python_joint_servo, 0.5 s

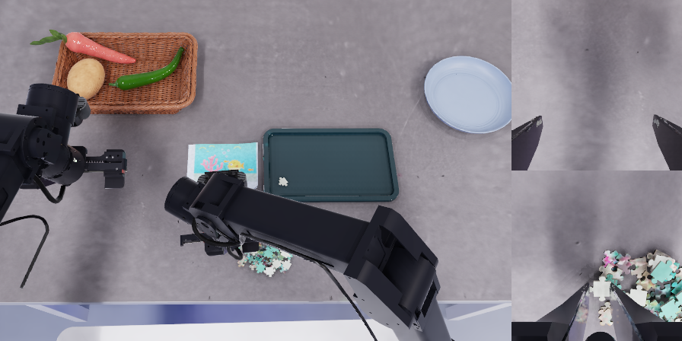R joints 58 120 90 -61 7 55, 223 16 22, 7 -8 -99, 5 -99 8, 16. L joints -7 86 73 -62 -2 -7, 312 264 139, 24 0 -97, -1 -100 0, 87. Camera -4 -3 848, 41 -2 -91, -3 -100 1
right.servo_j([1.007, 2.096, 1.575, -1.069, 0.118, 0.953])
right.gripper.move(0.016)
left.servo_j([-0.121, 1.504, 1.272, -1.088, -0.042, -0.130])
left.gripper.move(0.087)

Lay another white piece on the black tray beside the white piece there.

right.servo_j([0.987, 2.076, 1.591, -1.098, 0.118, 0.908])
right.gripper.move(0.015)
left.gripper.move(0.088)
